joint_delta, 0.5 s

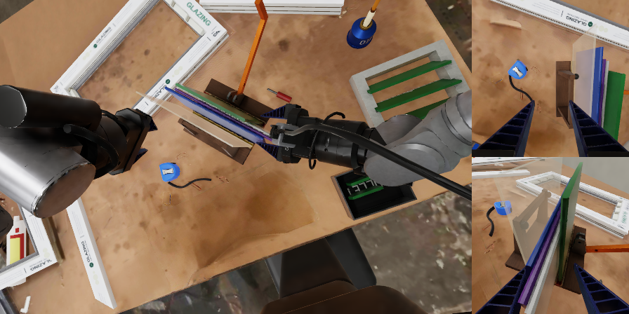R joints 81 -155 -44 -126 55 43 42, 387 -67 115, 57 71 -42, 81 -56 16, 66. L joints -105 65 -79 -98 94 83 -8, 447 159 243, 28 6 -96, 58 -81 12, 51. Camera 258 -78 692, 16 17 -97, -39 -89 -22

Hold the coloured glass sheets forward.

R500500500500500500500499 L542603534432502505537501
